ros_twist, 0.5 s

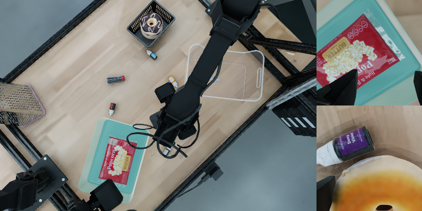R -143 -44 26, 2 -3 -100, 96 -27 2, 72. L -171 294 173, -7 -5 -100, 11 99 -6, 41. Camera -127 25 699, 6 -6 -100, -68 -73 1

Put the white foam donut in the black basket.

right_twist: {linear: {x: -0.001, y: 0.001, z: 0.024}, angular: {x: 0.00, y: -0.01, z: 0.00}}
right_gripper: {position: 0.033}
left_twist: {linear: {x: 0.000, y: 0.000, z: 0.000}, angular: {x: 0.00, y: 0.00, z: 0.00}}
left_gripper: {position: 0.042}
